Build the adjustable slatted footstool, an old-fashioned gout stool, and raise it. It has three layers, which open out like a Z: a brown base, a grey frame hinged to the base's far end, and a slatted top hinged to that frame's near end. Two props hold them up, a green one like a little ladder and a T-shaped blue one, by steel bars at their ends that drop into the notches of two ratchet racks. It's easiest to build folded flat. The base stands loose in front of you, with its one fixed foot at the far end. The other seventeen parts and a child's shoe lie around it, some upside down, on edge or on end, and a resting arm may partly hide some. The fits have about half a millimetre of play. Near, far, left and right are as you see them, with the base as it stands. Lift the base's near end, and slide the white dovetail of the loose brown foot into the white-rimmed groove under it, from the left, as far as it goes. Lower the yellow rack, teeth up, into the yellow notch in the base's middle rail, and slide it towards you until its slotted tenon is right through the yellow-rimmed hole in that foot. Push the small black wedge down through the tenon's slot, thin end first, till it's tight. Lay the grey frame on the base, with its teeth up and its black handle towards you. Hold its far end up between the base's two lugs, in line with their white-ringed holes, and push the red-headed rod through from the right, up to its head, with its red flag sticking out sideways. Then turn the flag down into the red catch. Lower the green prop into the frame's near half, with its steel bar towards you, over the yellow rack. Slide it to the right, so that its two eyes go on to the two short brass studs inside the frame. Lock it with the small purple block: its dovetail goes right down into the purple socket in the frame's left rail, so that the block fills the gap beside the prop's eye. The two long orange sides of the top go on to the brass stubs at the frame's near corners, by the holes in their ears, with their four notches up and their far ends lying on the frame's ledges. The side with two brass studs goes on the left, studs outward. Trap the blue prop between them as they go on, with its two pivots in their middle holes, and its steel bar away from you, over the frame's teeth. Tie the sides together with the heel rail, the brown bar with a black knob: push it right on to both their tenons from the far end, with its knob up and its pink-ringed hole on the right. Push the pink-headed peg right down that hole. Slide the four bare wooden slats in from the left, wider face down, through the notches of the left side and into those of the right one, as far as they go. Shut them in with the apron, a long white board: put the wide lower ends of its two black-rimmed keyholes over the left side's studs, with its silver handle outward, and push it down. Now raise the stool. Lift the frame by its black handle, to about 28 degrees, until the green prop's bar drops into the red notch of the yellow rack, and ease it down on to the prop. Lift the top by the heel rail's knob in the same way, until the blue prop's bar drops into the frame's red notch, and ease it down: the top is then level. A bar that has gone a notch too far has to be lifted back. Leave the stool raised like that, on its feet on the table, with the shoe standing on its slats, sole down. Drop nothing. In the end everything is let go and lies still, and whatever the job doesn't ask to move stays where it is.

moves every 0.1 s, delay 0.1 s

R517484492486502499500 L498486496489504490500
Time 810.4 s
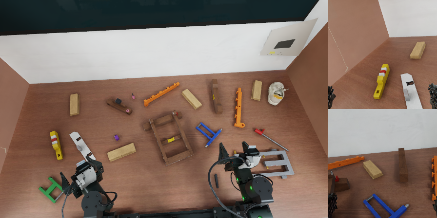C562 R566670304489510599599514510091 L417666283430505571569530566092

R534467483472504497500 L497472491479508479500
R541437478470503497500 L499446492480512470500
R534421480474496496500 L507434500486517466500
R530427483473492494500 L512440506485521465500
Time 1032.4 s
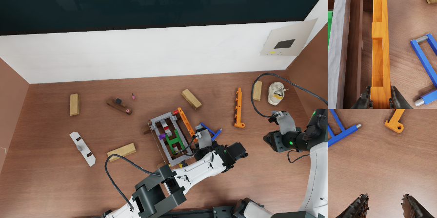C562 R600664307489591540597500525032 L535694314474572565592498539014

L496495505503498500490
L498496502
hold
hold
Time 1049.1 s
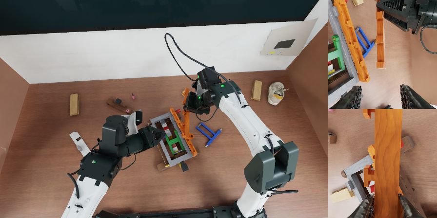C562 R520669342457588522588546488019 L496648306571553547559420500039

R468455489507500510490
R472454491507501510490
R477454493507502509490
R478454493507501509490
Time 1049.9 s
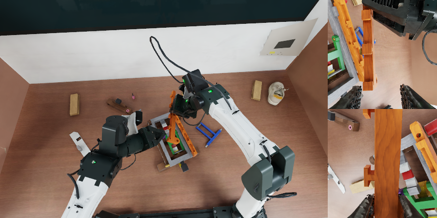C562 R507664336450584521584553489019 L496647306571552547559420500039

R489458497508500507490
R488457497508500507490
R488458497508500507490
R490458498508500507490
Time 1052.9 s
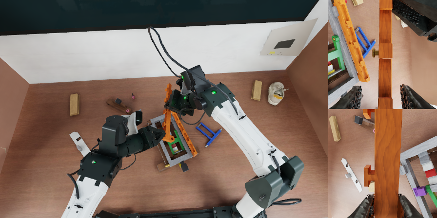C562 R502652335444578527580560493019 L496647306571552547559420500039

R501502500
hold
hold
L505503504
L510506506500502500500
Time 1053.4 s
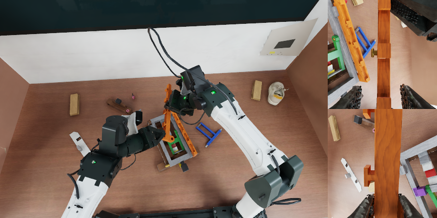C562 R502652335444578527580560493019 L497647306571552547559419499039

L511509507
L507512506496501501500
L506511506496500501500
L506510507
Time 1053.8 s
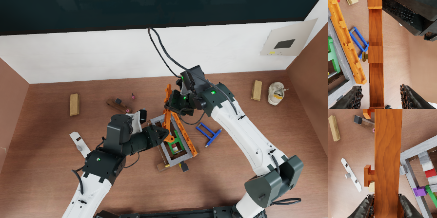C562 R502652335444578527580560493019 L500648307573552545559419498039

L507509507
L506509507498500501500
L506510507
L505510507
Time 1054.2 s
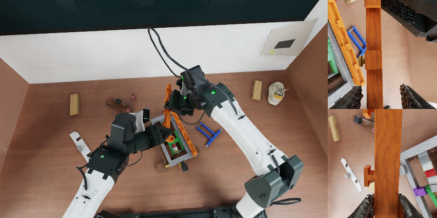C562 R502652335444578527580560493019 L502649308573551544559419497039

L503508506
L501507505
L500506504
L500505504
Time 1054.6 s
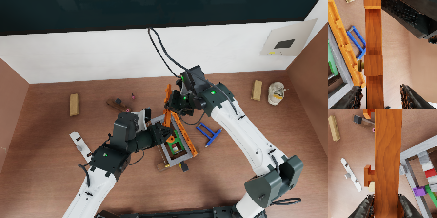C562 R502652335444578527580560493019 L503650309573552544559419497039

L500505504
L500505503
L500504503
L500501502
hold
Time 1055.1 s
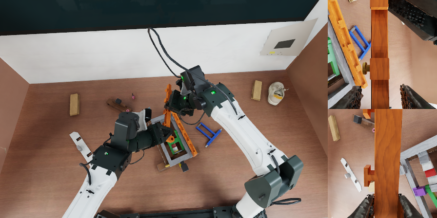C562 R502652335444578527580560493019 L503652310573553544559420499039

hold
hold
hold
hold
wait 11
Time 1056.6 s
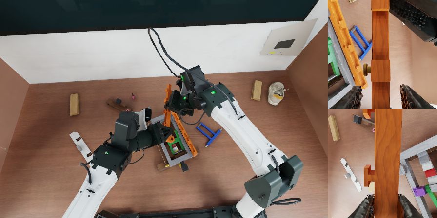C562 R502652335444578527580560493019 L503651310573553544559420499039

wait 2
L500500500500501500461
L500500500500501500461
L500500500500501500486
L500500499500501500487
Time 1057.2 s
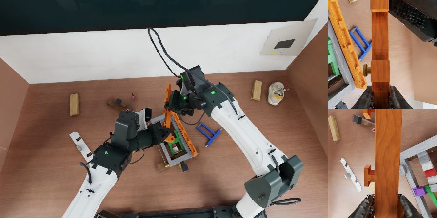C562 R502652335444578527580560492019 L503651310573553544559420499014

L500500499500501500487
L500500499500501500487
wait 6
R499500500500500500516
R500500500500500500516
R500500500500500500513
hold
hold
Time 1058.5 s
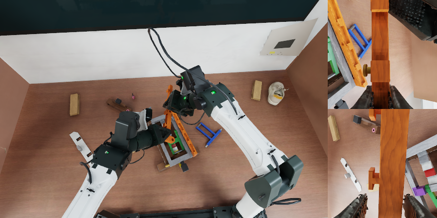C562 R502652335444578527580560492034 L504652309573553542559420498014

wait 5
R507489496
R515479493
R522471492501501500500
R526465494503501501500
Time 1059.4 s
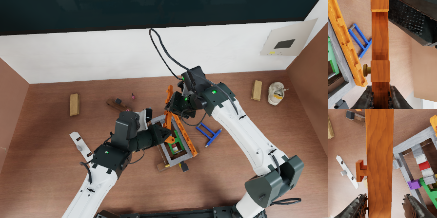C562 R505653332447582522582556488034 L504652309574553542559419498014

R539484497502506498500 L486518490499492513490
R550505500500511494500 L471536479498485527490
R560527500496515489500 L458550470498479538490
R560540500493515486500 L455556467499478542490
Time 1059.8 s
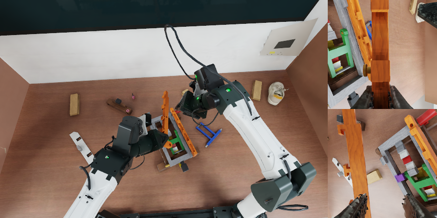C562 R519655331453585522582552477034 L499659302558568545574433507014

R560543501492516486500 L449559470499476545490
R561541502493516486500 L444560471499473546490
R561541503493517485500 L442557472501473546490
R561542503493517485500 L442554472502472546490
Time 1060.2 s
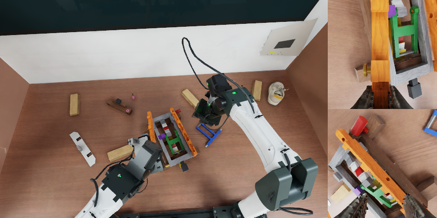C562 R538672331470594517584535458034 L488677288514588546594474523014

R561545503492517484500 L456537485504478532490
R562551502489518484500 L470517497507484518490
R562554501488518484500 L481502503507490508490
R562554500488518484500 L486503500504494506490
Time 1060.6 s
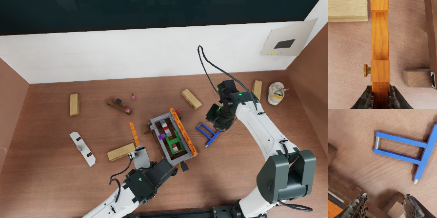C562 R556687332486599510578517440034 L480685285485587547593496537014

R546553500492513487500 L489505497501497505490
R531553500495509490500 L490506496500498505490
R516535497497505494500 L492506496499499504490
R511517496497503496500 L495504497499500503490
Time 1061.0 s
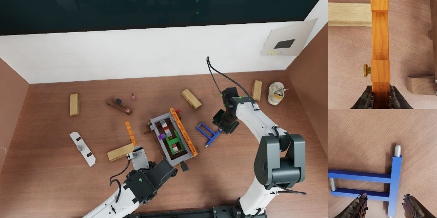C562 R566704332497600504573505432034 L477686285481585548592498540014

R509504500500502497500 L497503498
R507502502501502498500 L499502499
R507502502
R507502501
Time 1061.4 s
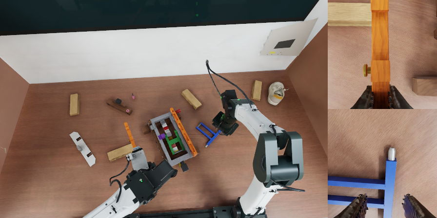C562 R567705332498600504573505432034 L477686284480585548592499540014

R505501500
R503501500
hold
hold
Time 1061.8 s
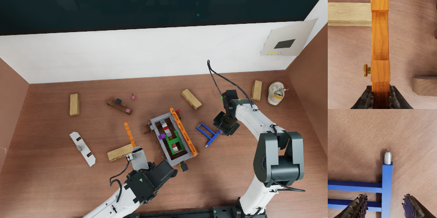C562 R568705332499600504572504431034 L477686284480585548592499540014

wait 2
R500508500498500500500
R500516500
R500514500
R500514498497500500500
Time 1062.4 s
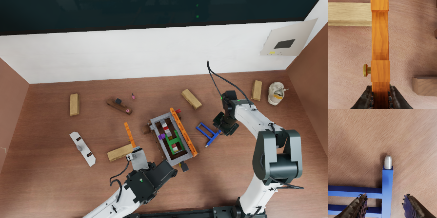C562 R568708332499600503572503430034 L477686284479585548592500540014

R501512500
R501513501498501500500
R500509499
R500507499
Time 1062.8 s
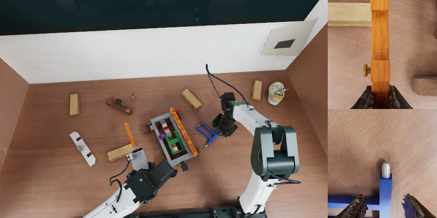C562 R568712332499600501571501430034 L477686284479585548592500540014

R500507500499500500500
R500509500
R500510500498500500500
R500509500
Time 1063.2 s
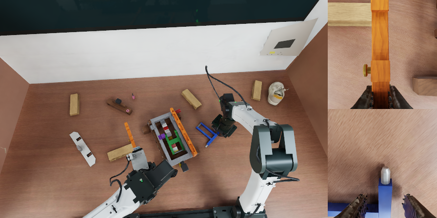C562 R568715332499600500571500430034 L477686284480585548592500540014

R500506500
R500502500
hold
hold
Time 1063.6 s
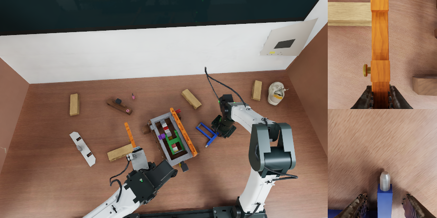C562 R569716332499600499571500430034 L477686284480586548592500540014

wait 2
R500500500499500500466
R500500500499500500466
R500500500499500500489
R500500501500500500490
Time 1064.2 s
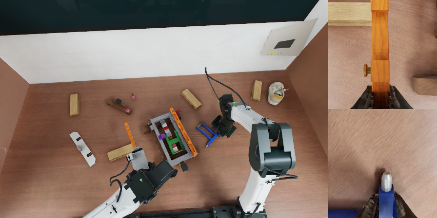C562 R569716332499600499571500430011 L477686284480586548592500540014

R500500502500500500490
hold
hold
R500500502
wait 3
R499483500
R498467500
R492448503504501501490
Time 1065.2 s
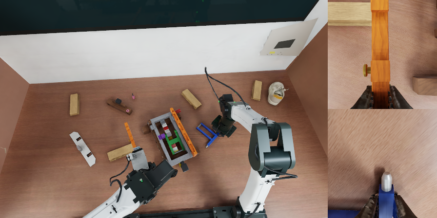C562 R569714330500600494571496430011 L477687284480586548592500540014

R486433508509502502490
R476420508513503503490
R467414509516504505490
R457416505516505507490
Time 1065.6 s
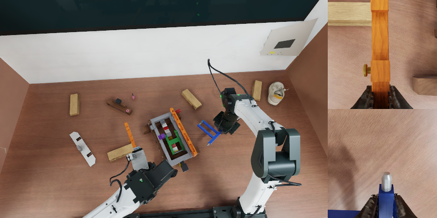C562 R565697329500600496569498427011 L477687284480586548592500540014

R452421500516507508490
R445427497516509510490
R440431493516510512490
R443443492515511513490
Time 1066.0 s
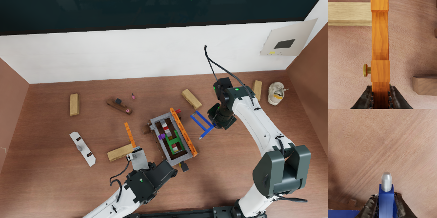C562 R551677329496600509564509424011 L477687284480586548592500540014

R447453490514511512490
R451461489512511512490
R463467492511508510490
R463474493512509510490
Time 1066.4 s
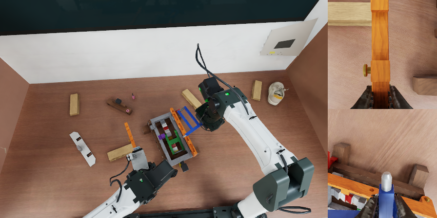C562 R536670326490598517556520420011 L477687284480586548592500540014

R460479492513509510490
R455486486512509510490
R469490484508508507490
R475499486507508506490
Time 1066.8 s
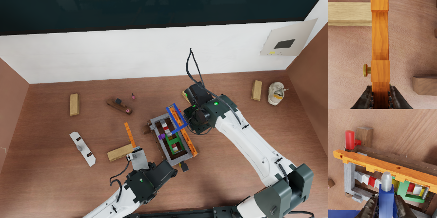C562 R522668325483595528549532419011 L477687284480586548592500540014

R475506489509508506490
R471513486509508507490
R479508486507506505490
R485511488506506504490
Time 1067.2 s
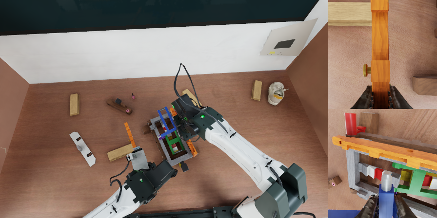C562 R513676322481592535542539418011 L477687284480586548592500540014

R487513492507505505490
R488518491506504504490
R493510490504503503490
R496508492503502502490
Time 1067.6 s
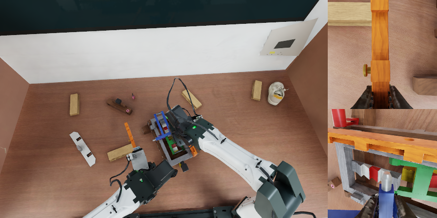C562 R509683321480590540537544418011 L477687284480586548592500540014

R498509495503501501490
R498511494
R498512494
R498510494
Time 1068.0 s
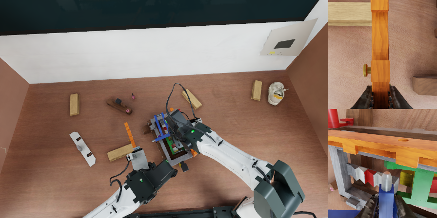C562 R509687322480589542535547419011 L477687284480586548592500540014

R499509494
R500507495
R500507495
R501508495
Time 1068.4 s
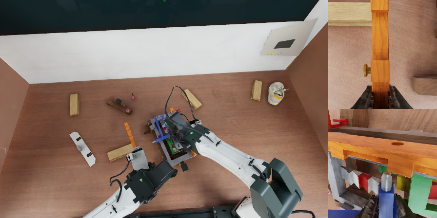C562 R509690322480589542535546419011 L477687284480586548592500540014

R502508496
R501506496
R500503495
R500501495
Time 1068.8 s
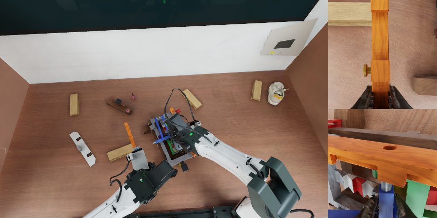C562 R509692322480589542535546419011 L477687284480586548592500540014

R500500495
R500500495
R500501495
R501500496
R501500496
R501500496
R502498494
